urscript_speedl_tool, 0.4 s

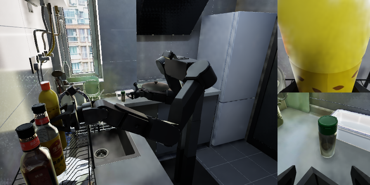R -74 549 1438, -75 34 57, 61 2 79, 72. L -294 273 477, -95 8 -31, -31 0 95, 50. Base. Camera 649, 0 34 94, 100 0 0

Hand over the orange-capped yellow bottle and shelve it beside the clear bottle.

speedl(in_tool([-0.009, 0.003, 0.014, -0.01, -0.02, 0.00]), a=5) # right
rq_move(73) # right
speedl(in_tool([-0.092, -0.003, 0.010, 0.01, -0.01, 0.00]), a=5) # left
rq_move(233) # left
set_base([0.000, 0.000, 0.000])
